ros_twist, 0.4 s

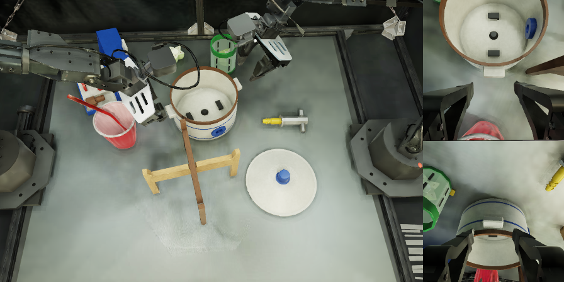R 199 -114 123, -18 43 -88, -91 -42 -2, 49. L 105 100 115, 19 -43 -88, -91 -41 0, 50. Camera -317 -14 778, 44 -1 -90, -3 -100 0

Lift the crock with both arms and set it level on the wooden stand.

right_twist: {linear: {x: -0.001, y: 0.000, z: 0.001}, angular: {x: -0.01, y: 0.00, z: -0.01}}
right_gripper: {position: 0.049}
left_twist: {linear: {x: 0.000, y: 0.000, z: 0.000}, angular: {x: 0.00, y: 0.00, z: 0.00}}
left_gripper: {position: 0.051}
